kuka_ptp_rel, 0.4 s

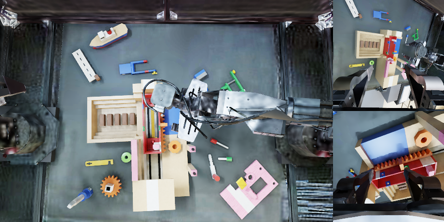R joints -10 4 17 2 45 6, 61 -34 143, 3 38 -93, -96 27 7, 60. L joints 14 -40 9 0 90 90, 59 255 393, 12 -49 -86, 19 -84 50, 61. Camera 0 1 699, 12 0 -99, 1 -100 0

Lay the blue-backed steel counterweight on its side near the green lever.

R: PTP_REL {A1 -7.02, A2 2.02, A3 -4.38, A4 1.76, A5 14.41, A6 2.62}
R: GRIP(61.1)
